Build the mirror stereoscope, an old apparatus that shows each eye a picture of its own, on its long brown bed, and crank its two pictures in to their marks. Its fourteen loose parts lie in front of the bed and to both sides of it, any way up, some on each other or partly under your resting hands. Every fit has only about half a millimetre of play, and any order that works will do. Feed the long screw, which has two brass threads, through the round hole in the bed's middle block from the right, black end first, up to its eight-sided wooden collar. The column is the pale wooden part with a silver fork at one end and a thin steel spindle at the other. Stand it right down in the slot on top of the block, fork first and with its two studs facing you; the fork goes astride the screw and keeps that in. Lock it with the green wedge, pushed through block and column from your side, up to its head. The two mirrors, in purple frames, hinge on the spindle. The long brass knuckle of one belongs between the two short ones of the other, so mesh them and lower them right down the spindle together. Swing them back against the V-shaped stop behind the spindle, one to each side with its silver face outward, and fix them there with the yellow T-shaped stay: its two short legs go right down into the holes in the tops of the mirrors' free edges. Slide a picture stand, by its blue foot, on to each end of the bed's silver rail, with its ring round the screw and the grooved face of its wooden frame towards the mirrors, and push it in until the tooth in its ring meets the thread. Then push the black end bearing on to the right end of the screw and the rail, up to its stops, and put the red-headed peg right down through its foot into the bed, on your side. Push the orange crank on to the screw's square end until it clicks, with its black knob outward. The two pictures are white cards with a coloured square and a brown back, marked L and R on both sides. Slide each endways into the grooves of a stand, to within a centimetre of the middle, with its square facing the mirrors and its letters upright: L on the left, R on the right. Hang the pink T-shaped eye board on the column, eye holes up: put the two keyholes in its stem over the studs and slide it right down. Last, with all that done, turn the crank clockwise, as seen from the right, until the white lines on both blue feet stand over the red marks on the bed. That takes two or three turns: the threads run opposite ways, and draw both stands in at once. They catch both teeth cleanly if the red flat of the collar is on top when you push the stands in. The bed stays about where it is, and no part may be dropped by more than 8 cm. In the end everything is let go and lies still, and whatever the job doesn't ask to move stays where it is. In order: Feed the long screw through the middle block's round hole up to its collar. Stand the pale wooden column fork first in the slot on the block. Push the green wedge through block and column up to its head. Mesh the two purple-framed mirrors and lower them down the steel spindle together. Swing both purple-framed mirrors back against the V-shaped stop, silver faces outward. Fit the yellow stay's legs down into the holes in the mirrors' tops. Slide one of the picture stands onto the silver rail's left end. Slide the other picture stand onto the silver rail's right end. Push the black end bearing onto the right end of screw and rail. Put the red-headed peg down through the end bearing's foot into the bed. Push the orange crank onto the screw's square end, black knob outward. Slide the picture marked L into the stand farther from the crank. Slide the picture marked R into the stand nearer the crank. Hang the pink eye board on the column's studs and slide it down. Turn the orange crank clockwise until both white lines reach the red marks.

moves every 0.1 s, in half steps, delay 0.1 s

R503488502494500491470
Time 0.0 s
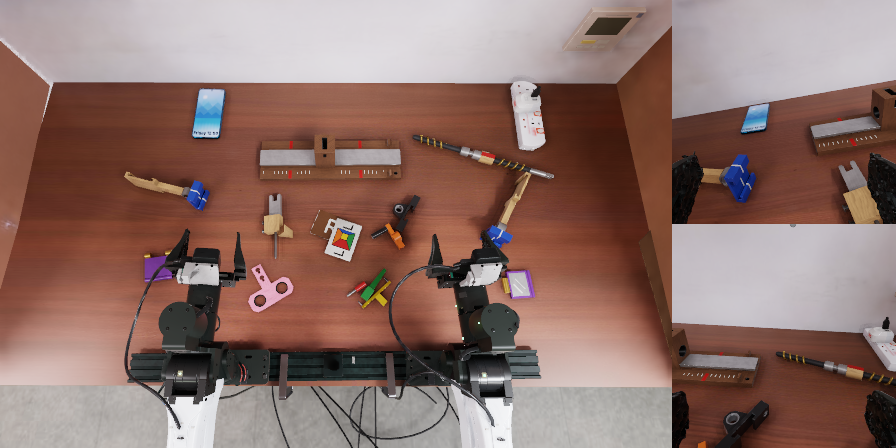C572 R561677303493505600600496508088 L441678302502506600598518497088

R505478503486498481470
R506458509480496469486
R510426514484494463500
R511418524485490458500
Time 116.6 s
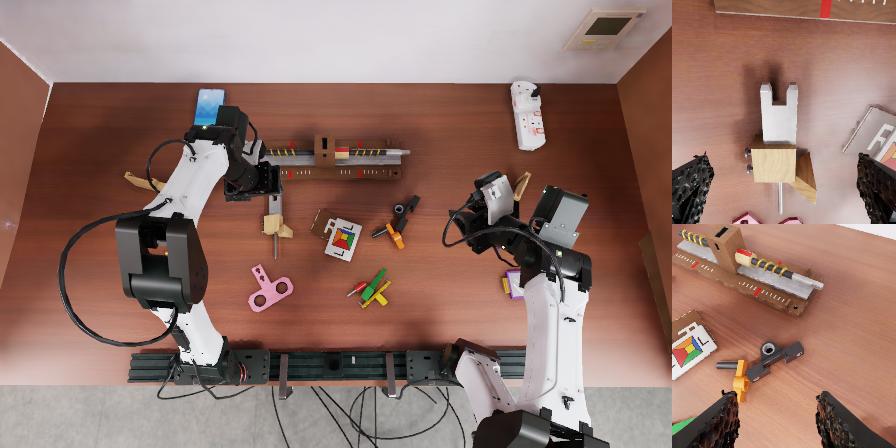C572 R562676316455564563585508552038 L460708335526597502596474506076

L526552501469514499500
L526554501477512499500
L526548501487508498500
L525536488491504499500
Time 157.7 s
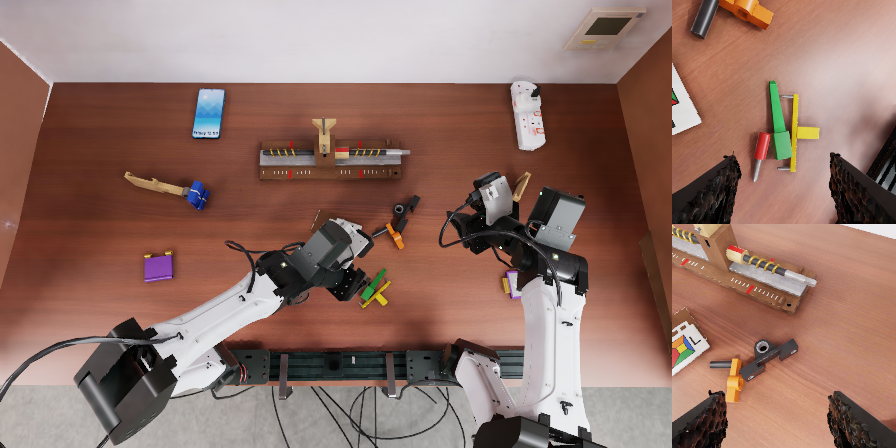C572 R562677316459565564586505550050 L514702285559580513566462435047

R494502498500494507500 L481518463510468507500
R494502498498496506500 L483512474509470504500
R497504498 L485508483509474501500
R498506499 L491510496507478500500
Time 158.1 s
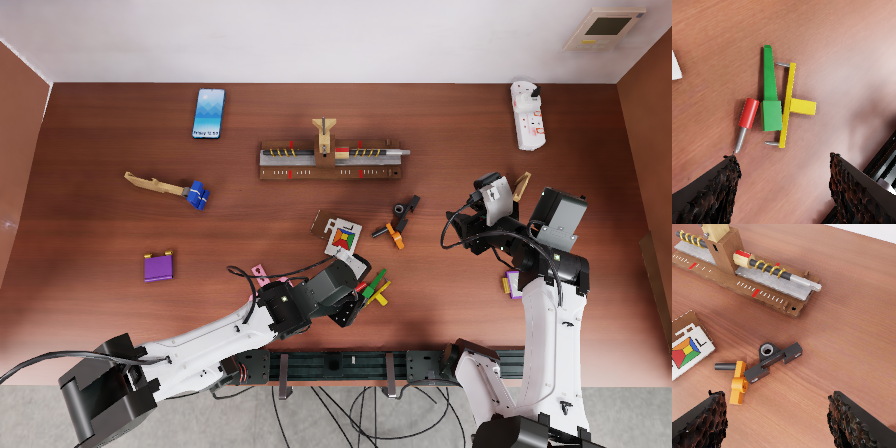C572 R561676315456563564585507552050 L512706276554582520573466441047

R500504500 L497510505507482500500
L498512506506486502500
L498518503506490502500
L499522502505490503500
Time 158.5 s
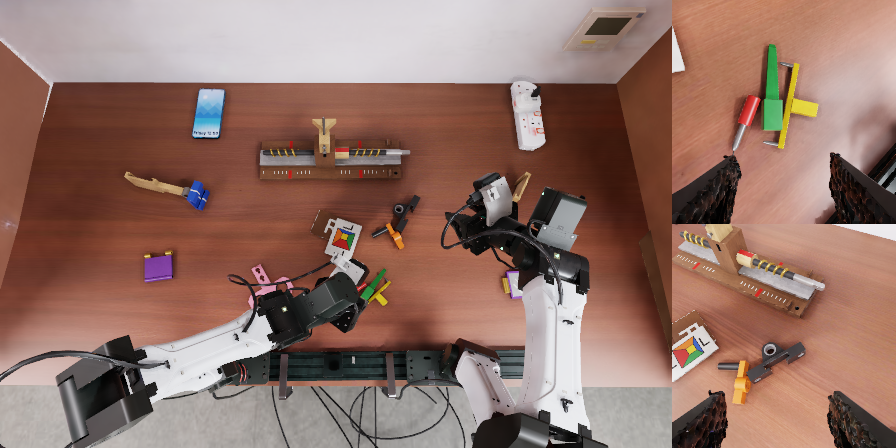C572 R561676315455563563585508552050 L513707275554580526576467444047

L497524501502492504500
L497522501502492504500
L496514502503492502500
L496510502503494502500
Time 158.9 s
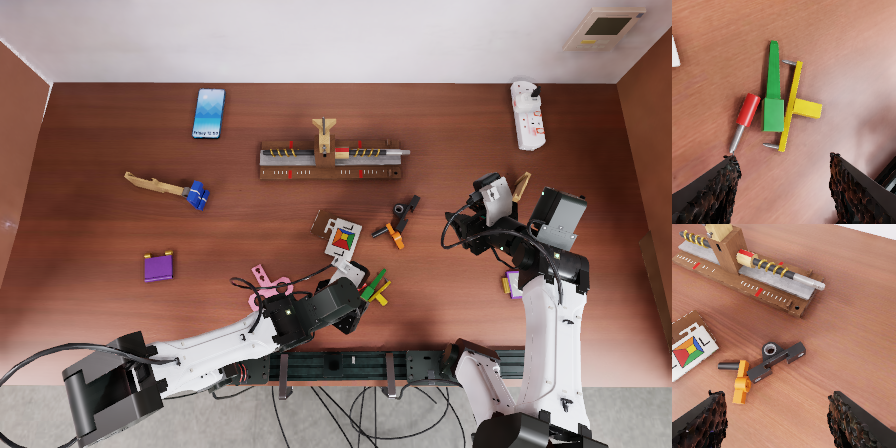C572 R561676315455563563585508552050 L513710275553580527577467445047

L495506504503494502500
L495506504502496504500
L495506504502496504500
L496506502
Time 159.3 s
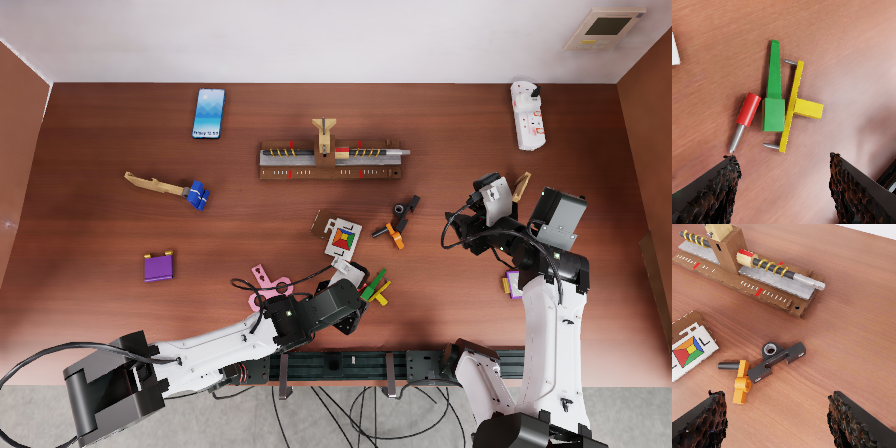C572 R561676315455563563585508552050 L513711275553580528578467446047

L496504502
L496502502
hold
hold
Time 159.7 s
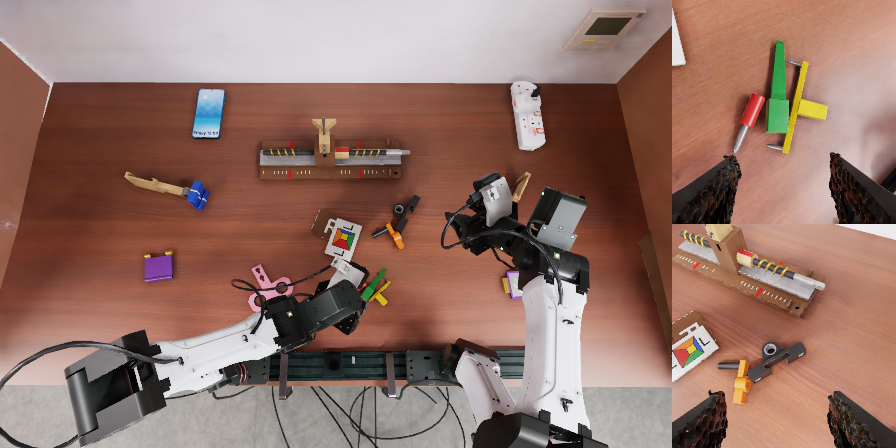C572 R561677315455563563585508552050 L513711275552580530579469447047

hold
hold
L506498523503500507480
L514496548506500513480
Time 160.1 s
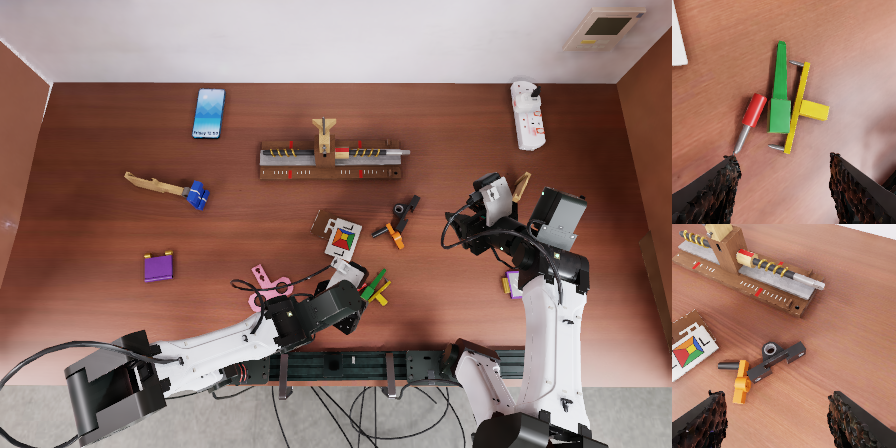C572 R561677315455563563585508552050 L512712275551581530579469447042

L525504560506502523490
L535504567508504527500
L535510533506506523500
L532508507506506516500
